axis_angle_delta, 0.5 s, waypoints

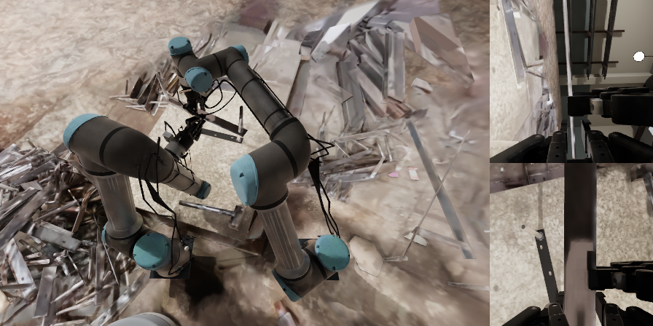R 573 197 352, 0 0 -100, -86 51 0, 42. L 539 179 350, 87 -50 0, -1 -1 100, 20. Camera -98 -27 1077, 49 2 -87, 1 -100 -2

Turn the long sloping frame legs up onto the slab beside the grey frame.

right position: -1.5 1.0 -1.8; rotation: 0.03 0.01 1.00 2.3; gripper: 0.2
left position: -7.8 9.2 1.8; rotation: 0.91 0.38 -0.15 23.0; gripper: 2.0
